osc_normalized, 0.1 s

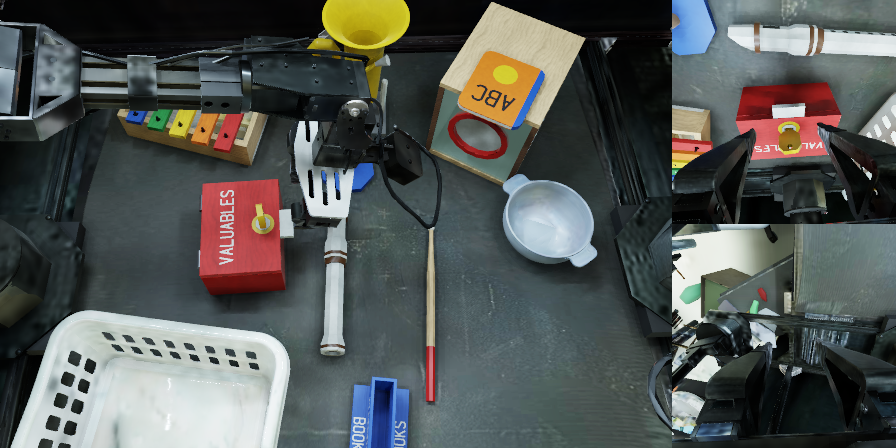R -260 -322 275, -25 1 -97, 97 2 -25, 41. L 67 64 120, -1 25 -97, -100 -5 0, 59. Camera -296 21 770, 45 -1 -89, -2 -100 -1

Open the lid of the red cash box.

[0.000, 0.000, 0.000, 0.000, 0.000, 0.000, -0.39, -0.001, 0.001, -0.014, 0.000, 0.000, 0.000, -0.99]
